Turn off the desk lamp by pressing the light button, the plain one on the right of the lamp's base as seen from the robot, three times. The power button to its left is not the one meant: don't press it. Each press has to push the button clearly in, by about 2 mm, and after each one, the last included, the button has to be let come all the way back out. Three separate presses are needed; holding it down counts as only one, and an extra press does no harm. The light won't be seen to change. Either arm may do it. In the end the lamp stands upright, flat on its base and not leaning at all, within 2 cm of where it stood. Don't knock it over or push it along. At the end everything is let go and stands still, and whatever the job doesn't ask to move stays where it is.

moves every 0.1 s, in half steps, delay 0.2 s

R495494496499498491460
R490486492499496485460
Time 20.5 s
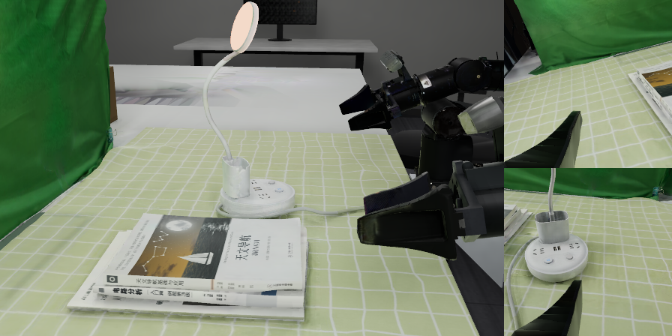C518 R545555502407537503501494600100 L524546360404521517522524595100

R476476485498492471460
R463470480498490463460
R446478474498488459460
R434486472498488457464
R426502469498488459480
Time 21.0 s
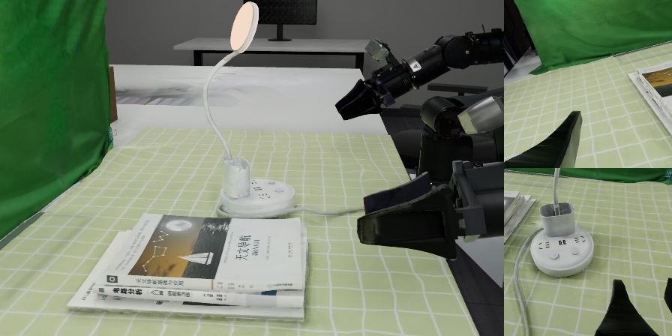C518 R540551500415553499496495600029 L524546360404521517522524595100

R425514467500488460500
R442516473500490470500
R446526472501492473500
R442534471504492472500
R439538469504492472500
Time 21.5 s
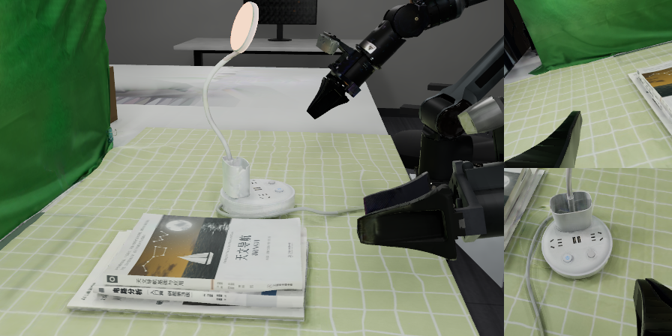C518 R526552494433574493488499599000 L524546360404521517522524595100

R440546472504494472500
R446552472503494474500
R454552473504494476500
R465540479504494482500
R474534482503496486500
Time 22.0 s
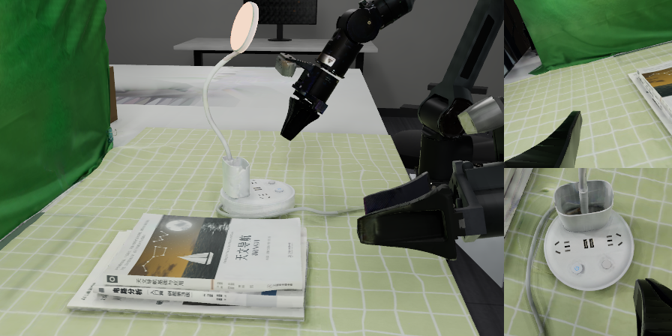C518 R514562488450586491483500599000 L524546360404521517522524595100

R479530486502496488500
R481528487504496489500
R485524488503498491500
R489520490503498492500
R490516492502498494500
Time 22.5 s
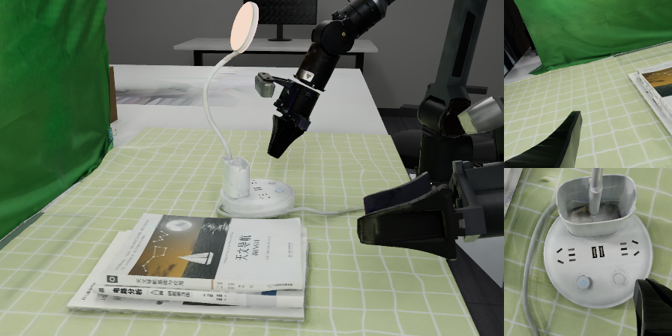C518 R509569484458590492480500598000 L524546360404521517522524595100

R493512495
R493512495502498494500
R491512495
R492514493502498494500
R496510494
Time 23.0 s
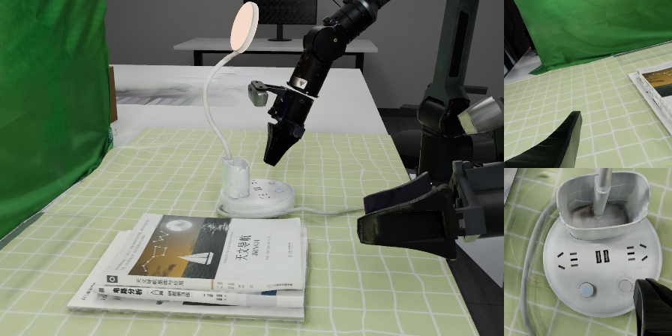C518 R507572483461592492480500598000 L524546360404521517522524595100

R497506497
hold
hold
hold
hold
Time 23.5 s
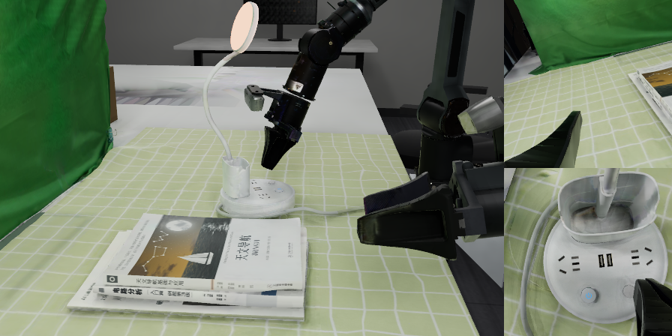C518 R506573483463592492480500598000 L524546360404521517522524595100

hold
hold
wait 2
R505508498501500498500
R508514496500500494500
R510520497501500492500
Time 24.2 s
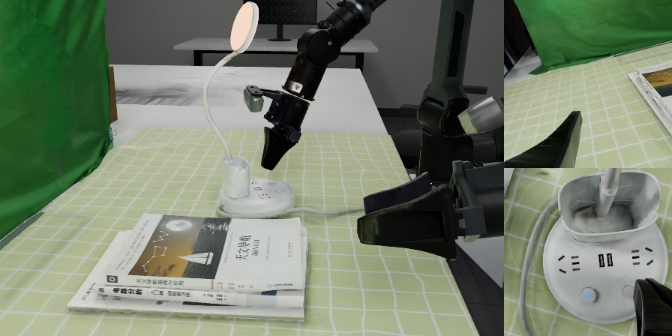C518 R507574482464593493479500598000 L524546360404521517522524595100

R511522498502500490500
R509524499502500490500
R509524499502500490500
R508526501501500492500
R508524501501500492500
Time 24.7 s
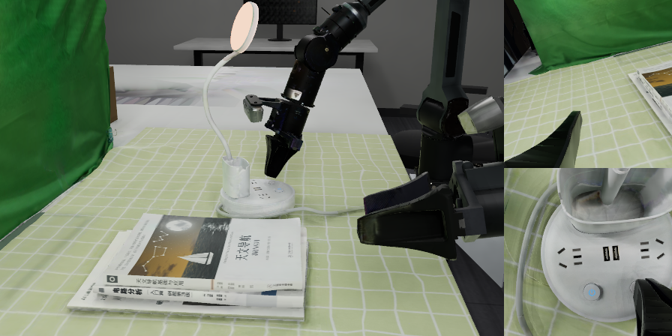C518 R508578482469595494479500598000 L524546360404521517522524595100

R510524502501500492500
R512528502502500490500
R518532502502500488500
R526536505503500486500
R526536505503502486500
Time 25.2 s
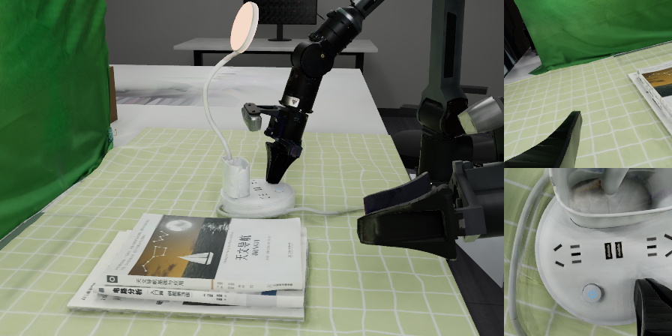C518 R509581482473596494479500598000 L524546360404521517522524595100

R528538506503500486500
R528538506503500486500
R526536505503500486500
R514518503500500494500
R502500501499500502500
R498486499498500506500
R496474499497500509500
R496476499497500509500
R499484497498500506500
R503500499499500502500
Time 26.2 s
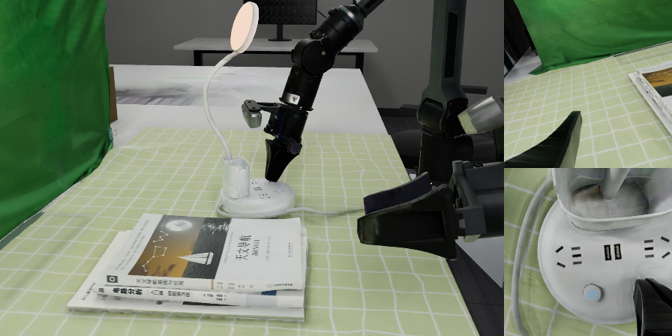C518 R508579482471595494479500598000 L524546360404521517522524595100

R506512500501500498500
R508518501499500496500
R510526502501500492500
R514530503501500492500
R514530503501500492500
R520532503502500488500
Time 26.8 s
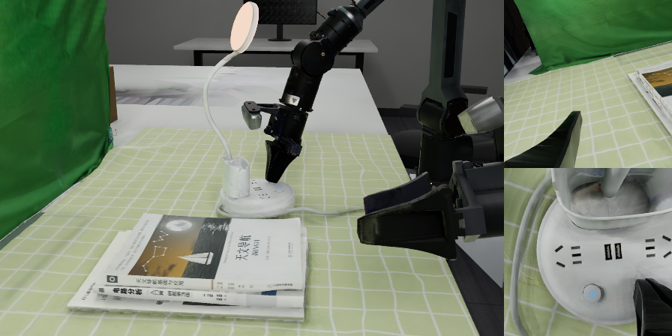C518 R509580482472596494479500598000 L524546360404521517522524595100

R528536506503500486500
R528536506503500486500
R530538506504500484500
R530538506504500484500
R530536506503500486500
R516518504500500494500
R504500501499500502500
R500486500498500506500
R499476497497500509500
R498476499497500508500
R503484499
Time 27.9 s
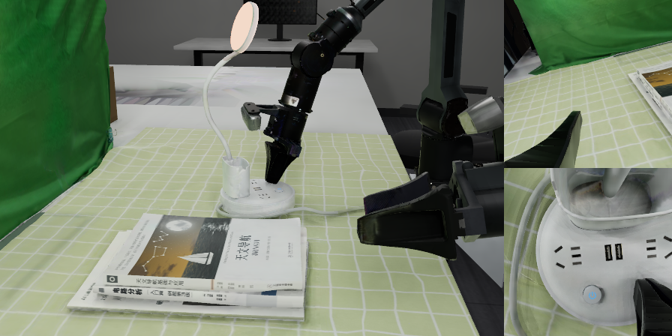C518 R508580482472596494479500598000 L524546360404521517522524595100

R504500499
R508512501499500497500
R510520502500500494500
R512526502501500492500
R515530501501500492500
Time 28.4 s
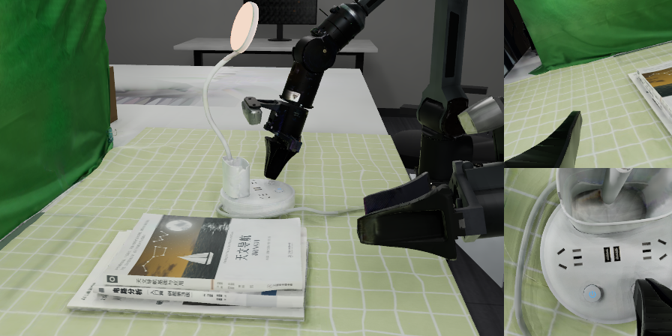C518 R508578482470595494479500598000 L524546360404521517522524595100

R515526501501500492500
R516526502501500492500
R520528503502500490500
R524530504502502488500
R528534506503502486500
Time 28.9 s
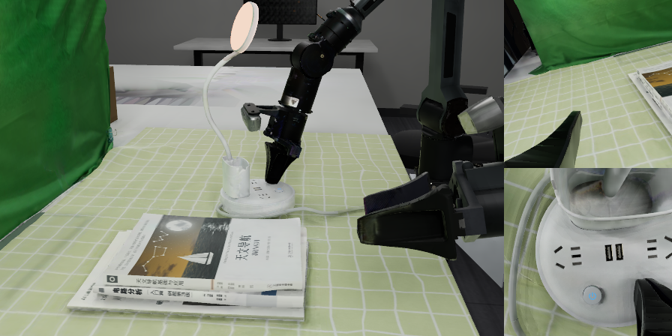C518 R508581482472596494479500598000 L524546360404521517522524595100

R528534506503500486500
R528536506503500486500
R530538506504500484500
R530536506504500484500
R530536506504500484500
R530536506503500486500
R530536506503500486500
R530536506503500486500
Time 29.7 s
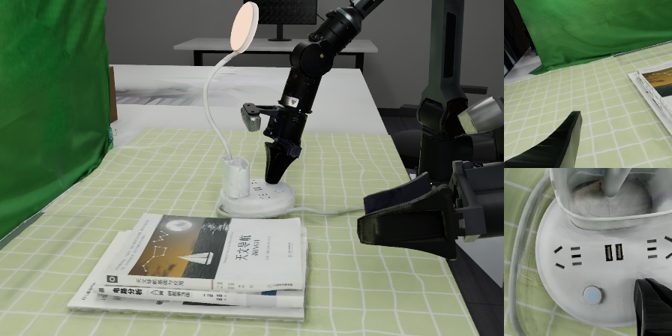C518 R508581482473596494479500598000 L524546360404521517522524595100

R530536506503500486500
R530536506503500486500
R530536506503500486500
R530536506503500486500
R530536506503500486500
R530536506503500486500
R530536506503500486500
R518518504501500492500
R504500501500500500500
R502486501498500506500
R498472499497500509500
R494452498496500516500
R492442497495500519500
R510440508495502519540
R527444518495504519540
R540446525495506519540
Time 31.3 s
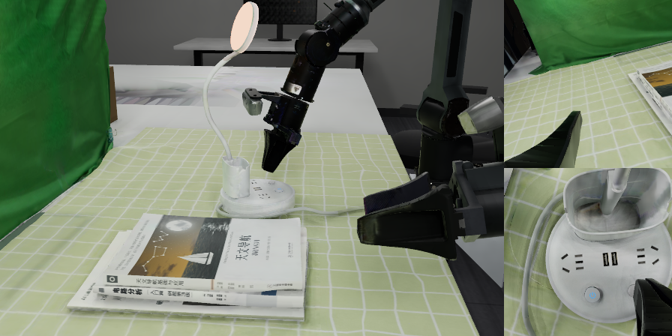C518 R507573482464593493479500598006 L524546360404521517522524595100

R542446530497506520540
R539450529496506522540
R539456527497506520539
R530470522498504516523
R522478516497504514508
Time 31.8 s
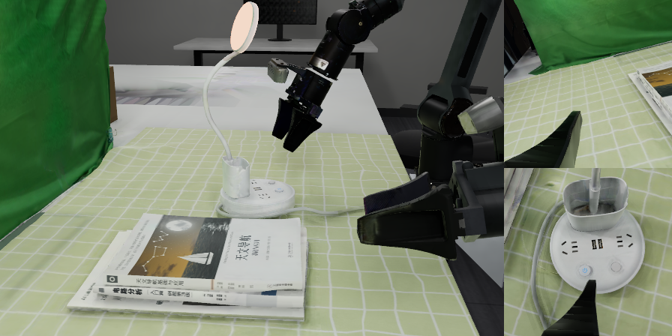C518 R514562486452588492482500598085 L524546360404521517522524595100

R511490510499502508500
R504494508500502506500
R501496504
R499496504
R499498504
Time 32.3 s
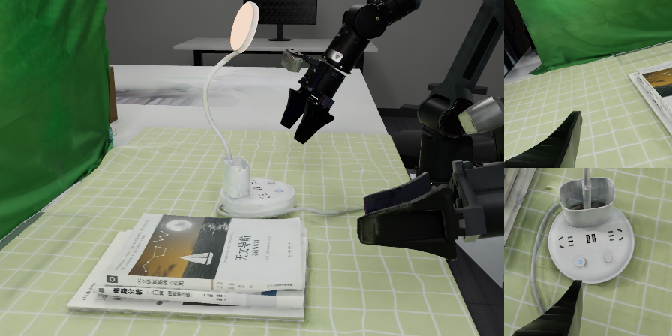C518 R518559488448585492483499599100 L524546360404521517522524595100

hold
hold
hold
hold
hold
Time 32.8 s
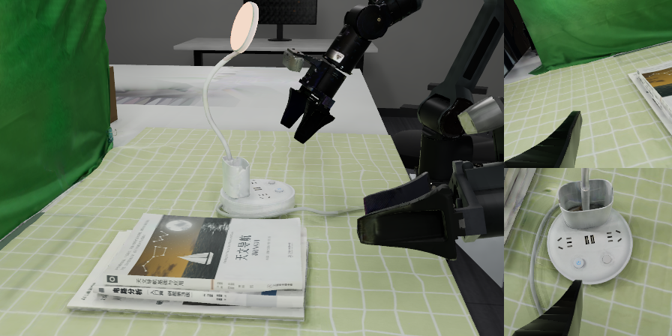C518 R518559488447584492483499599100 L524546360404521517522524595100

hold
hold
hold
hold
hold
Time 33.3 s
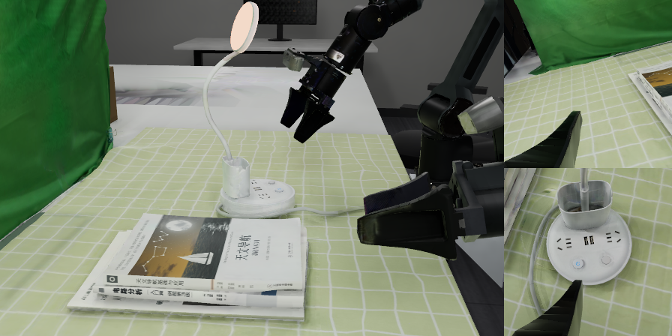C518 R518558488446584492484499599100 L524546360404521517522524595100

hold
hold
hold
hold
hold
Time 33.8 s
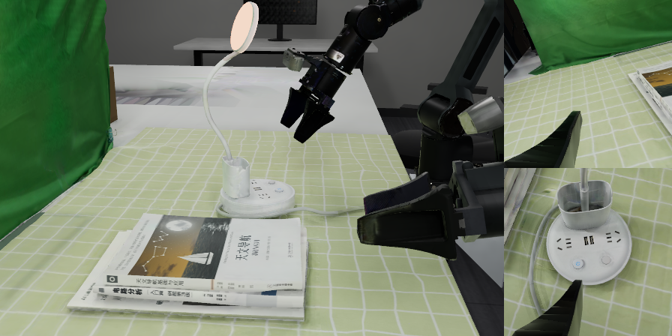C518 R518558488446584492484499599100 L524546360404521517522524595100

hold
hold
hold
hold
hold
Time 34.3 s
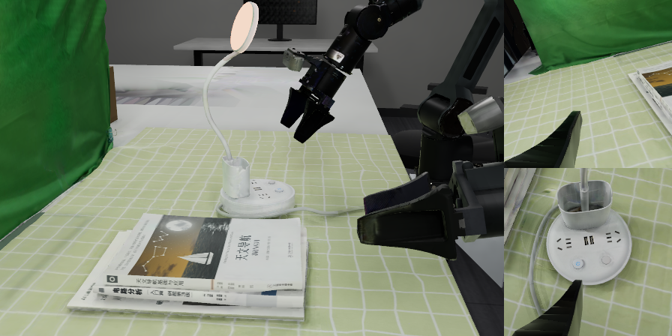C518 R518558488446584492484499599100 L524546360404521517522524595100

done
